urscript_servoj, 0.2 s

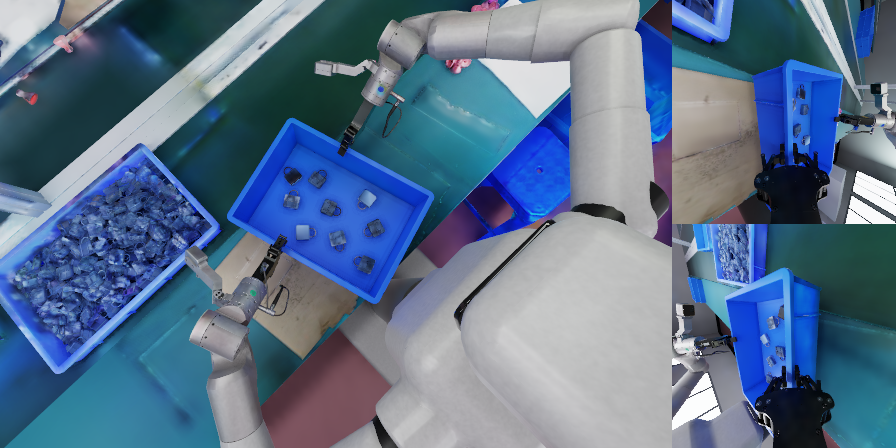R joints 89 50 -112 -80 127 57 16, 420 -130 164, -9 72 -69, 19 -67 -72, 15. L joints 3 55 6 -120 -148 41 52, 352 146 161, 30 -66 -69, 20 -67 72, 16. Camera 203 108 912, 13 -12 -98, -70 -72 0
servoj([1.5507, 0.8710, -1.9561, -1.4020, 2.2246, 0.9981, 0.2808]) # right
rq_move(201) # right
servoj([0.0482, 0.9576, 0.1134, -2.0986, -2.5747, 0.7090, 0.9124]) # left
rq_move(198) # left

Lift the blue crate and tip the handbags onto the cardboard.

servoj([1.5608, 0.8801, -1.9457, -1.4170, 2.2165, 0.9805, 0.2838]) # right
rq_move(255) # right
servoj([0.0455, 0.9646, 0.0933, -2.1222, -2.5585, 0.6960, 0.9117]) # left
rq_move(255) # left
